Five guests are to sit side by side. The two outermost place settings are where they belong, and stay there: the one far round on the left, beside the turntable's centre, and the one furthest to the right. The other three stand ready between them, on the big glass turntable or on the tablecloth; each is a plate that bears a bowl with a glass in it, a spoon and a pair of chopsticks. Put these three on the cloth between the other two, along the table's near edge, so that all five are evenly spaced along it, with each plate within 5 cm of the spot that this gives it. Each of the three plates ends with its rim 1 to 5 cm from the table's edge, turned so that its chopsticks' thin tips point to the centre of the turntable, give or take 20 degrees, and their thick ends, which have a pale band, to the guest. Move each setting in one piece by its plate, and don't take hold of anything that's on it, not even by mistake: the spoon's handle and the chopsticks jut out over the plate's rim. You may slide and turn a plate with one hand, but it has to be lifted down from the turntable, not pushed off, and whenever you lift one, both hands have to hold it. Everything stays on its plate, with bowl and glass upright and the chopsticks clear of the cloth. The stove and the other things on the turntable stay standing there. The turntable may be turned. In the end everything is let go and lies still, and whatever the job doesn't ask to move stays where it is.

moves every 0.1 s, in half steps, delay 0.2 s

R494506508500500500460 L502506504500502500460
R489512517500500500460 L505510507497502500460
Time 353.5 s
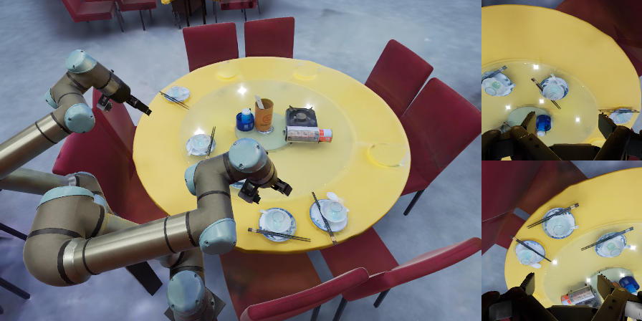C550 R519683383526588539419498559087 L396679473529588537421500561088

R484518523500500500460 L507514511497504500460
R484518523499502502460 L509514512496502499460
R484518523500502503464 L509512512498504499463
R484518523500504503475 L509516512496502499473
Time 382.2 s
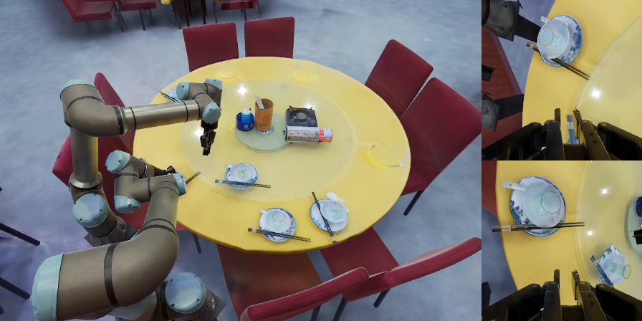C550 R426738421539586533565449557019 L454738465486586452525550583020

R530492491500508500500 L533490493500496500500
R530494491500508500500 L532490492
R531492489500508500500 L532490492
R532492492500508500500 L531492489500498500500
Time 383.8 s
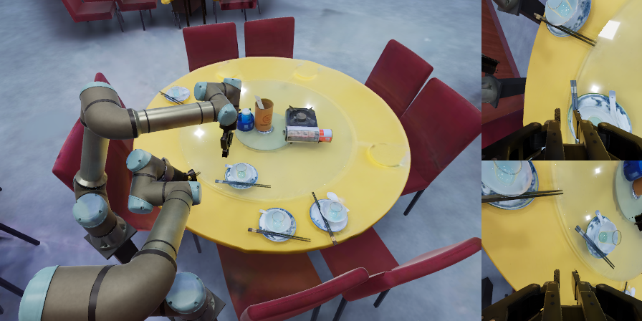C550 R447736415544586526574449544019 L476733458489587451519550584020

R531504489500508500500 L534502489
R531504489500508500500 L534502489500498500500
R531504489500508500500 L533502490
R530506488500506500500 L533502490500496500500
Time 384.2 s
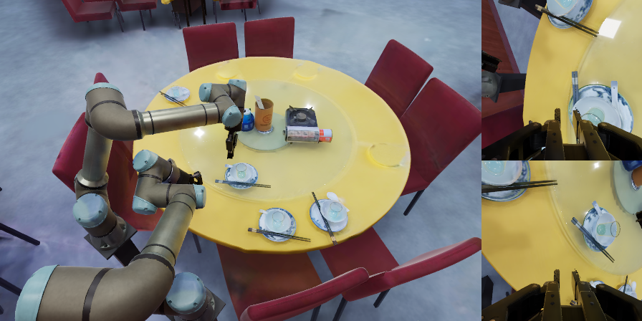C550 R453737413544587523576450541019 L482734456489587451518550585020

R530504491500506500500 L533502490
R530504491502508501500 L533504490500496500500
R530508491502508501500 L531506489
R531508489500508500500 L533506490500496500500
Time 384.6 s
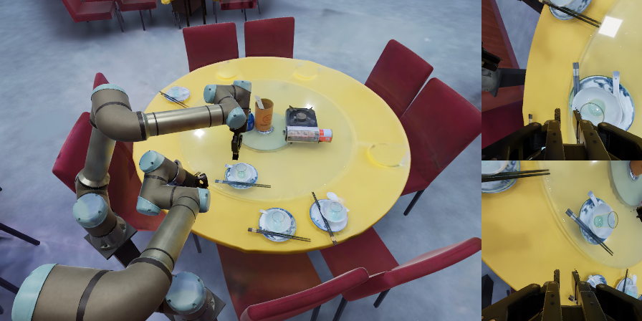C550 R458738411545587521578450538019 L488734454490587451516550585020

R531508489499506502500 L531506489
R530508491499506502500 L534506489
R531510489499506502500 L533506488500498500500
R529508489500508500500 L534506489
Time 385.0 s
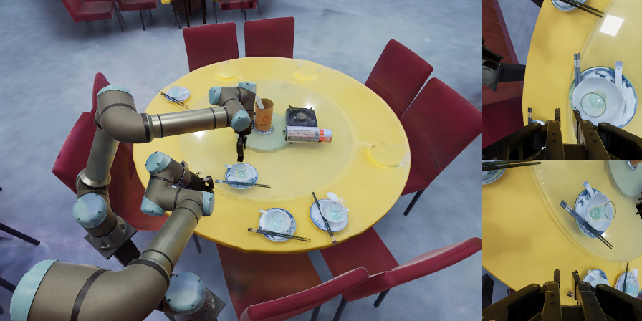C550 R464739409546587519580450534019 L493735453491587451515550585020

R529508489500508500500 L531506489500496500500
R529508489502508501500 L533508490
R530510491500506500500 L531510489
R530512491500506500500 L533510490498498499500
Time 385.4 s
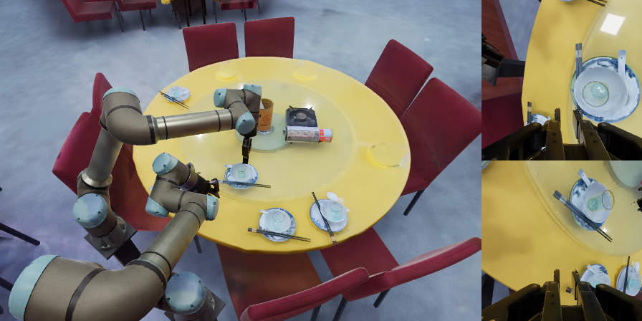C550 R469741407546587517581451531019 L499736451491587451513550586020

R529512489500506500500 L531510489
R530512488499508502500 L531510489500496500500
R529512489500508503500 L531510489
R529512492500508500500 L531510489
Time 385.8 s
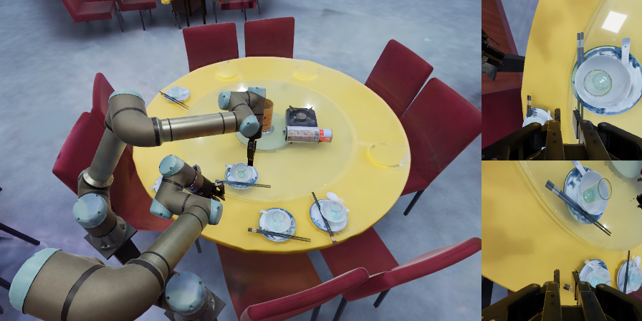C550 R474743405547587515583451528019 L504738449492586450512550585020

R527512491500506500500 L531510489501498498500
R529512489500506500500 L530512488
R529514489500506503500 L530512488
R529514489502506501500 L529516489499498502500
